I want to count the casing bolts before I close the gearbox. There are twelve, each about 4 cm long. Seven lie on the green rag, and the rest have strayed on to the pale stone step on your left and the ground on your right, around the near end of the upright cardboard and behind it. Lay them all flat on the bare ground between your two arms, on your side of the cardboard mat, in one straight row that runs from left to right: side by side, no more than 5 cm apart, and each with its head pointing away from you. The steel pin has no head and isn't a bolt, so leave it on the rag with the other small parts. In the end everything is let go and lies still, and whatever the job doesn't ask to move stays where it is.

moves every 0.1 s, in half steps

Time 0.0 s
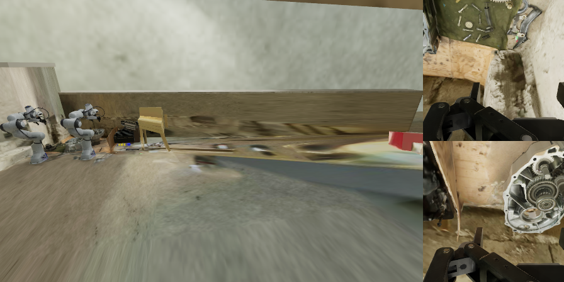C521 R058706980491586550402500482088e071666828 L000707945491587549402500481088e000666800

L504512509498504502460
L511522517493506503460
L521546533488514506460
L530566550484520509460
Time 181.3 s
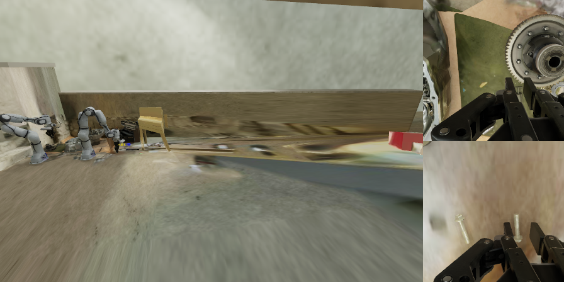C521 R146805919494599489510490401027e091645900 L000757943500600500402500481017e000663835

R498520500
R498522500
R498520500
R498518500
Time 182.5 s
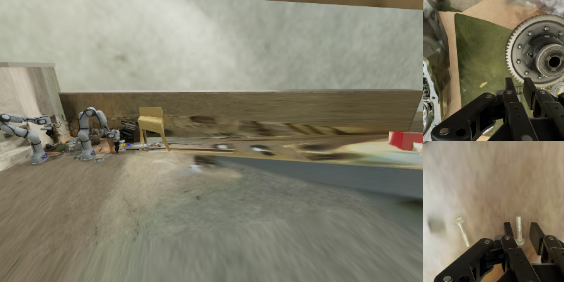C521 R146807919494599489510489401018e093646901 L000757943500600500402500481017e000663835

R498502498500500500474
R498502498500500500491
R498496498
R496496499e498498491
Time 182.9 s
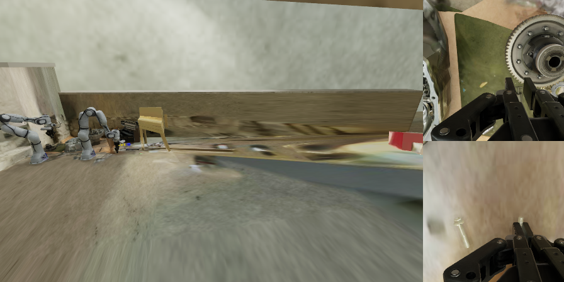C521 R146807919494599489510489401005e093646901 L000757943500600500402500481017e000663835

R496496499
R496494499
R496480499
R498464502
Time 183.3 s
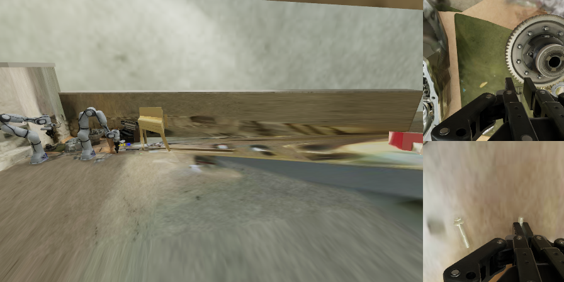C521 R146807919494599489510490401005e093646900 L000757943500600500402500481017e000663835

R494432507
R492400508498502500496
R472360522498510498496
R455330535499514496496
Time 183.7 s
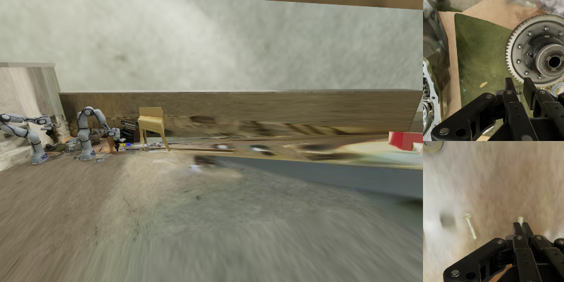C521 R147798922493599488506489401005e085643898 L000757943500600500402500481017e000663835

R434316547499518494496
R418314553499520494496
R404322554500524492496
R396332552502524492496
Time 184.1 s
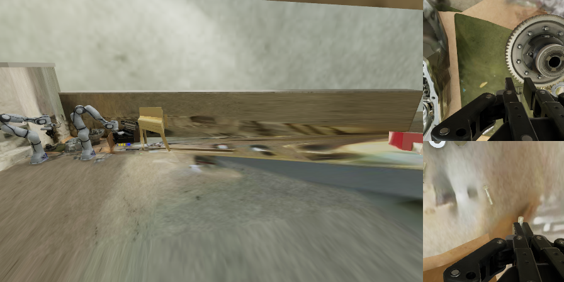C521 R140773931495599486496486401005e060639893 L000757943500600500402500481017e000663835

R388344551504526493496
R382352549504528493496
R369370553504530493496
R359382554506530493496
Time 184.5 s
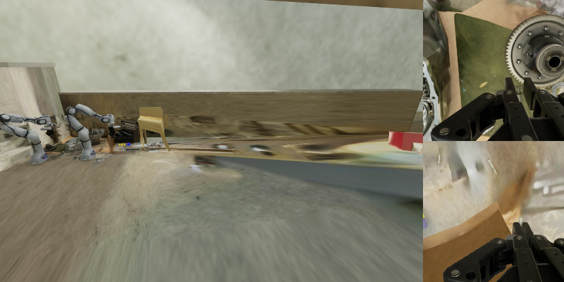C521 R126754939497599486480486403005e038641885 L000757943500600500402500481017e000663835

R342408555506530493496
R331430550506532493496
R322462542506532493496
R316486532506530493496
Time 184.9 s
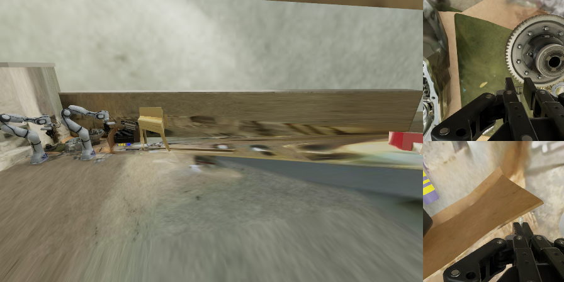C521 R104744949498599486464486408005e024648876 L000757943500600500402500481017e000663835

R317510520506528493496
R319524511508528494496
R323532503508528494496
R327536496508528494496
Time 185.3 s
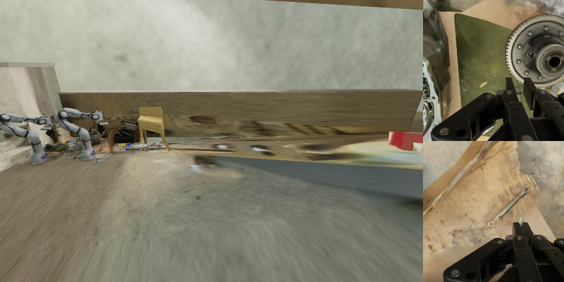C521 R077748954499599486450487414005e015656865 L000757943500600500402500481017e000663835

R330540490510528494496
R331542485510526494496
R335544477510526494496
R339544470512526494496
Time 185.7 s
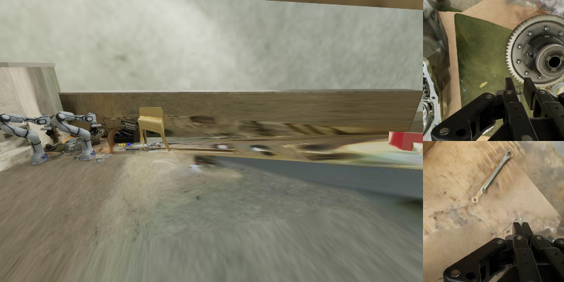C521 R052755954501599486438490422005e012664852 L000757943500600500402500481017e000663835

R345544461511528496496e497608376
R348544454513528497496e505612376
R355542443513528497496
R361540436515528497496
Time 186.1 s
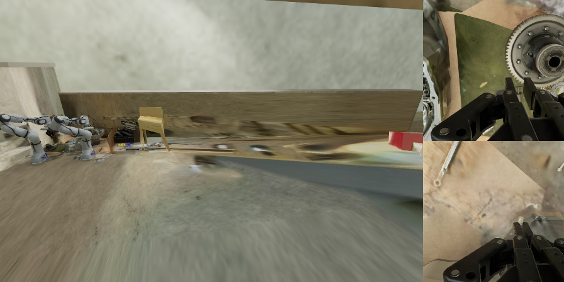C521 R027763948502599488426493433005e015673839 L000757943500600500402500481017e000663835

R365536425517528498496
R369536419516528500496
R374536412518530502496
R379536409518530502496
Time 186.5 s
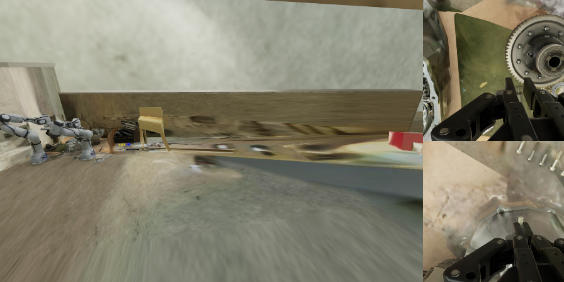C521 R005771935503600491417497445005e024684825 L000757943500600500402500481017e000663835

R383536408518528504496
R384538406518528504496
R384540406517528506496
R381542408517528506496
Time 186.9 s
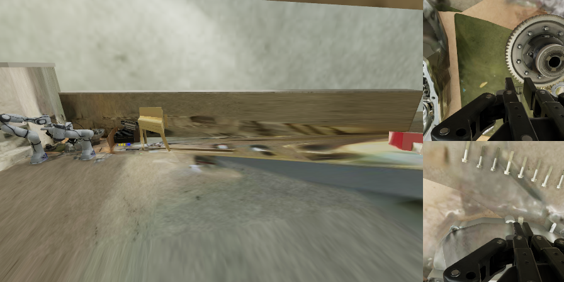C521 R000779919503600495409501459005e037693815 L000757943500600500402500481017e000663835

R383546410517526506496
R382550414519526508496
R392550422518524510496e547564474
R401550431516522510496e535558479
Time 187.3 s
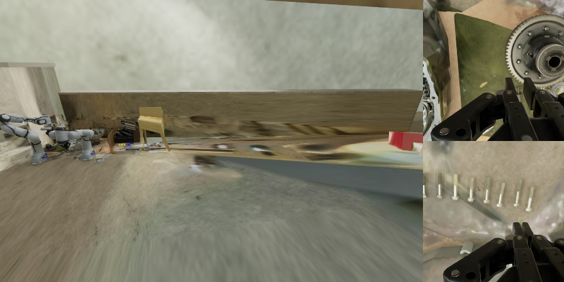C521 R000789903503600501404503473005e044699811 L000757943500600500402500481017e000663835

R418546447514518509496
R430544458512514511496
R448540478510510510496
R459536491508506510496e502542492
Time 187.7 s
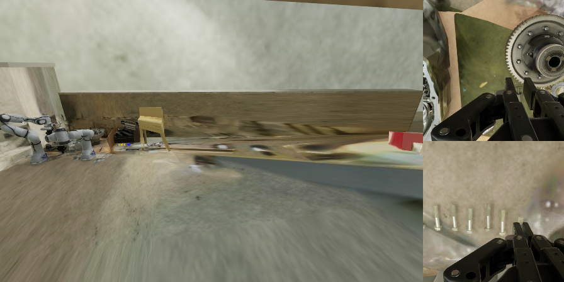C521 R000798894503600504402503480005e046702810 L000757943500600500402500481017e000663835

R472528506508504510496e497538493
R477520513506502510496
R478512516504500509496
R480506516502500509496
